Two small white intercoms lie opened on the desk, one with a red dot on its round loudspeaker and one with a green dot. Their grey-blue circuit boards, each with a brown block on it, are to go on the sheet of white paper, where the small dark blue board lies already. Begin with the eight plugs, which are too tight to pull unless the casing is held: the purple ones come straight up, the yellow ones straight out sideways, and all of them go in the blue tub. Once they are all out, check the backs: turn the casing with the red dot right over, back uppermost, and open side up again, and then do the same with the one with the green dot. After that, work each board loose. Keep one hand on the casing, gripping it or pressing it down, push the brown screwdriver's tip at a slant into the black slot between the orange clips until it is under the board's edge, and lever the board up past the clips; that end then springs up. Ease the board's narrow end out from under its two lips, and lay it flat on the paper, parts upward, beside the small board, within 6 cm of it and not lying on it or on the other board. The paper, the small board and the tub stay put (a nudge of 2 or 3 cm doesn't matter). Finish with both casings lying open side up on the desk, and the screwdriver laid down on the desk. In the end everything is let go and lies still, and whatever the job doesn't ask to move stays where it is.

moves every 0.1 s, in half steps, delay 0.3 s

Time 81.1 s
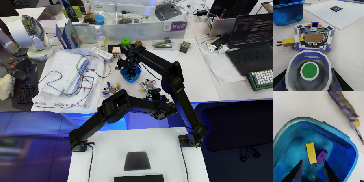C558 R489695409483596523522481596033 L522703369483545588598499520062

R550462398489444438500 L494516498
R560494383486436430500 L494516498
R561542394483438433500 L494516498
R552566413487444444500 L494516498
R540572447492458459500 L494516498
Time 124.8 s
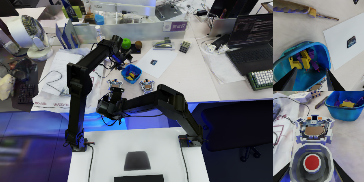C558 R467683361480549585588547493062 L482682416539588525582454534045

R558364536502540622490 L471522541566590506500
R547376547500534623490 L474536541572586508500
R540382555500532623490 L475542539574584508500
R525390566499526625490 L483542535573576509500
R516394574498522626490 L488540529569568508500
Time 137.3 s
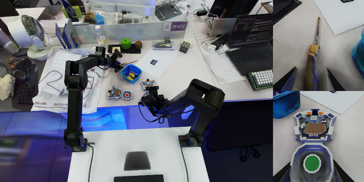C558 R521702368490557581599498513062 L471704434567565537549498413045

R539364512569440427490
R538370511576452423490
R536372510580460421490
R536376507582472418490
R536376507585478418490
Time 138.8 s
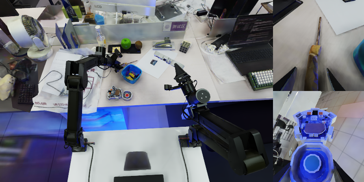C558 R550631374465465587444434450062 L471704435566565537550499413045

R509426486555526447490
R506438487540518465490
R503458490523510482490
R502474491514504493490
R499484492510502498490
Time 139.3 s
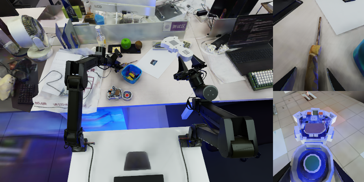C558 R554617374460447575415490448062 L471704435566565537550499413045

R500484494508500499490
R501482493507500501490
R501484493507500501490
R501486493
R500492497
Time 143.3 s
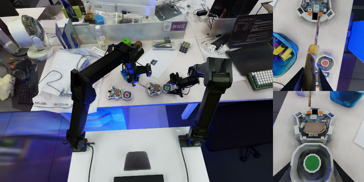C558 R547703380418557501498496600062 L495675378512599505506505400020

R495508478490500502490 L497500497
R495508478490500502490
R495508478490498502490
R495508478489498501490
R495508478490498499490
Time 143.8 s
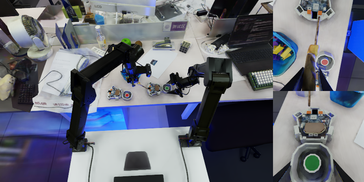C558 R547703380418557501498496600062 L495675378512599505506504400020

R495508478490498499490 L504496514503502503490
R495510478489498501490 L509494526505506504490
R495510478489498501490 L506498521505506504490
R495508478490498499490 L499502504
R495508478492498501490
R495508478492498501490
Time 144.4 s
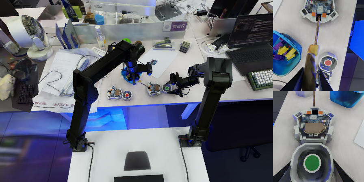C558 R547703380418557501498496600062 L496674381511599507505506400020

R495508478492498501490
R495508478492498501490
R495508478492498501490
R495508478490498499490
R495508478490498499490
R495508478490498499490
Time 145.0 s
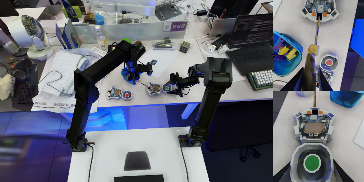C558 R547703380418557501498496600062 L496675381510599507503507400020

R495510478490498499490 L503506500
R495508478490498499490 L506512500502498501490
R495508478490498499490 L506514500
R495510478490498499490 L504516501
R495508478490498499490 L502514504
R495508478490498499490 L502512504
R495508478490498499490 L506512505
R495508478490498499490 L512514505
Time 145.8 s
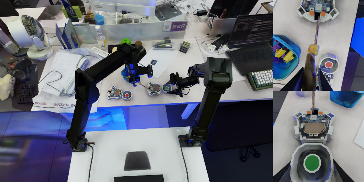C558 R547703380418557501498496600062 L496678380509599507503507400020

R495508478490498499490 L517516504
R495508478490498499490 L520520504
R495510478490498499490 L513512503
R495508478490498499490 L507506504
R495508478492498501490 L497510503499498489490
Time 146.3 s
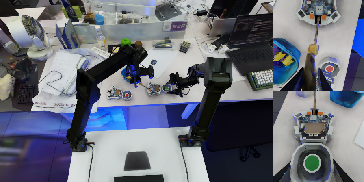C558 R547703380418557501498496600062 L498681381509599507503507400020

R495508478492498501490 L492518504499500476490
R497508479490498499490 L490518505500500466490
R497508479490498499490 L492518509503502463490
R497508476492498501490 L492518509503502463490
R497508476490498499490 L494518510503502463490
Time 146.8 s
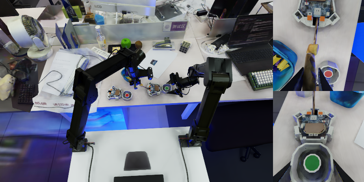C558 R547703380418557501498496600062 L498684380517598506504506400020

R498508480492498501490 L495518509503502463490
R498508480492498501490 L497520510504502461490
R498508480493498499490 L497520510503502463490
R498508480493498499490 L499520510504504464490
R497508482491498498490 L488506508504502477490
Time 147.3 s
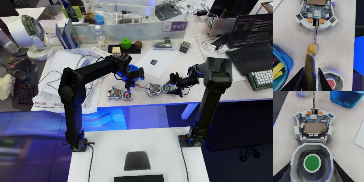C558 R547703380417556501498496600062 L494690380544590506505504400020

R499508483491498498490 L475490508503502490490
R499508483491500498490 L466476506503500500490
R500508484491500498490 L464472499
R500508484493500499490 L471464497499500507490
R502508486491500498490 L480460496500502513490
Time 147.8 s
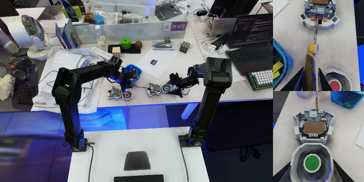C558 R546703380417556500498496600062 L489692381558581507506504400020

R502508486491500498490 L490472497501502508490
R502508486493498496490 L498488496
R502508486493500496490
R502508486491500498490
R502508486493500499490
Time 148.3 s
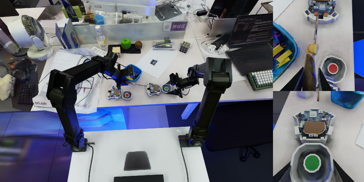C558 R546703380417556500498496600062 L484685381553584507505505400020

R502508486493500499490
R502508486491500498490
R502508486491500498490
R502506486491500498526 L488482505500500503490
R502502486491500498526 L474466509500502506490
R493478484492500494522 L443446530506504515490
R479444490494500495505 L415436548508506525490
R429430485496504486500 L391440555505508531490
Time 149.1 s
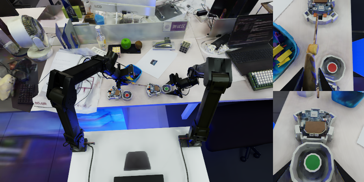C558 R547704379418558499497498600074 L484683381552585507504505400020

R386434477496510481500 L379456544500512534490
R356448475499518486500 L366466523496516536490
R351462479500526494500 L359470506496518536490
R350476483502532507500 L356486475492520535490
R344480486504534517500 L360498455490520533490
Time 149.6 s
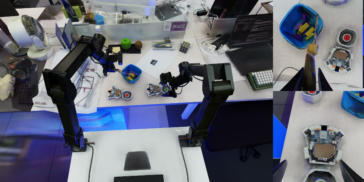C558 R529694372430571499496498600087 L460666395535593510496512401020

R353486491501532527500 L388524440487522531490
R362490493499530536500 L415542436490522528490
R400500497497524534500 L461550456493516518490
R431502502495516530500 L490544484498508509490
R465492507498510521500 L501524498
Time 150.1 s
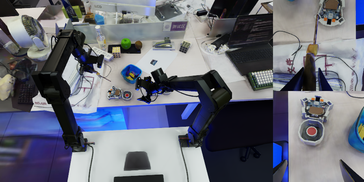C558 R498694367428568515515495599087 L433666387515599501482504402020

R482486503498502514500 L498510499
R489482501498498509500 L496502499
R491486498498498506500 L494502498
R491488498498498506500 L495502496
R493488496498498506500 L495502496
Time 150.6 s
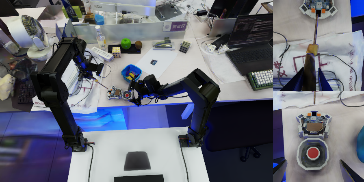C558 R488697368422558522526498596087 L431673384511599499477501403020

R493488496498496506500 L494500498
R494490498 L496500499
R496492499
R497496500
hold
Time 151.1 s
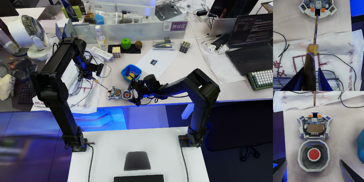C558 R487696367421557521526500597087 L430673383510600498477501403020

hold
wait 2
R495508503
R488518505
R484530507
R482536506500502497500
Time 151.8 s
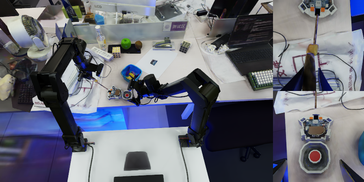C558 R486696367420556520525500597087 L430673384509600498476501403020

R485534506
R486530507
R495520506
R499510504
R500506503
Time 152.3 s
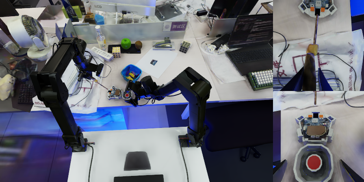C558 R482701368420556520525501597087 L430673384509600498476501403020

R502508501
R502508501
R503508503
R502506501
hold
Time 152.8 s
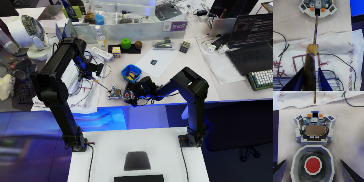C558 R482702369420556521525500597087 L430673384509600498476501403020

hold
R500500500498500499460
R500500500498500499460
R501502498498500499460
R501502498500500500460
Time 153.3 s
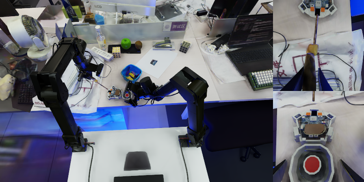C558 R482703369421557521526500597080 L430673383509600498476501403020

R501502498500500500460
R501502498500500500460
hold
hold
R501504498
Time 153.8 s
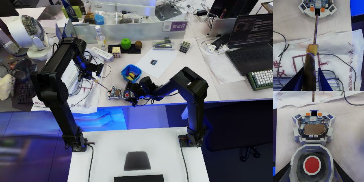C558 R482703369421557521526500597062 L430673383509600498476501403020

R501508498
R500508500
R500508500
R503508500
R503508500
R504508498
R504508498
